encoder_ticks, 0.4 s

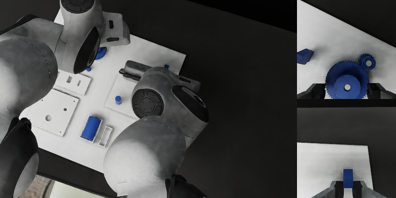R joints 51 47 -33 -120 -34 191 115, 579 -10 28, 51 -2 -86, -3 -100 0, 11. L joints -12 37 6 -114 -6 151 22, 596 195 36, -1 1 -100, 37 -93 -1, 52. Camera 268 -56 1109, 21 6 -98, 28 -96 0
2633,2583,1677,681,1656,4218,3361,11,1915,2473,2115,746,1978,3763,2298,52

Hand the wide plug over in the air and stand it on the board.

2636,2588,1675,680,1658,4223,3362,29,1915,2481,2115,751,1978,3766,2298,52
